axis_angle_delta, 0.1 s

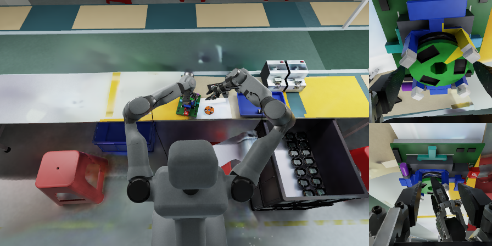R 633 -139 151, 15 59 -79, -97 23 -1, 46. L 669 -23 88, 36 -7 -93, 22 97 1, 78. Camera -160 26 1257, 47 -1 -88, -2 -100 0

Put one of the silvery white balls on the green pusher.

right position: 0.0 0.0 0.0; rotation: -0.11 0.46 -0.88 0.2; gripper: 2.2
left position: 0.0 0.0 0.0; rotation: -0.93 -0.13 0.35 0.1; gripper: 8.5
